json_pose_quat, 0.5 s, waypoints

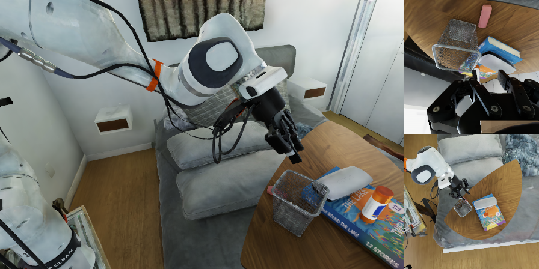R 538 -377 157, 20 -62 -76, 94 33 -2, 41. Camera 137 -507 451, 54 64 -55, 75 -66 -2
{"arm": {"position": [0.538, -0.377, 0.157], "rotation": [0.277, 0.541, 0.766, -0.208], "gripper": 0.041}}

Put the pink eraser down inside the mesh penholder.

{"arm": {"position": [0.520, -0.307, 0.079], "rotation": [0.298, 0.579, 0.720, -0.239]}}
